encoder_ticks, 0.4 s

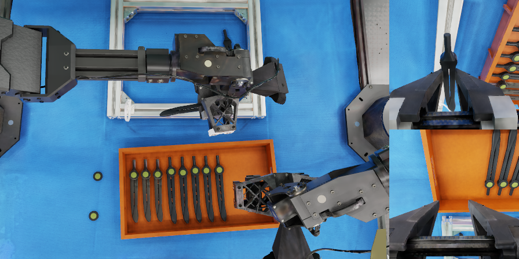R joints 28 4 18 -6 71 -63, -143 -152 125, 13 -1 -99, -6 100 -1, 38. L joints 3 41 -34 -1 93 -7, 26 -33 93, -3 19 -98, -98 -19 -1, 12. Camera -162 16 787, 19 -4 -98, 1 -100 4
2368,2097,2256,1980,2858,1334,38,2084,2518,1662,2035,3109,1963,12

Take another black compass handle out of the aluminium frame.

2368,2097,2256,1980,2858,1334,38,2065,2458,1736,2002,3067,1734,0
